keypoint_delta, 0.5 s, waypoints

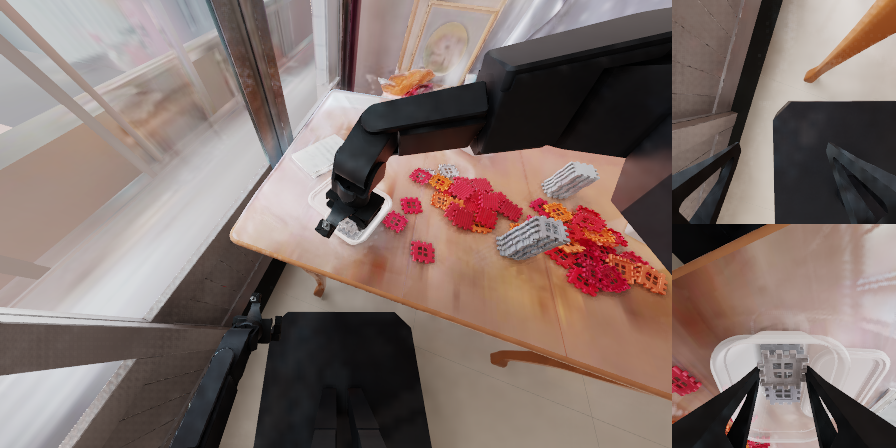R 38 380 232, 1 100 0, -79 0 61, 52. L -241 716 33, 0 95 30, 100 0 -1, 99. Base. Camera 422, 0 86 50, 100 0 0

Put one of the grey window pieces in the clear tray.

R500512499494500503506501494 L500500500 B500500500
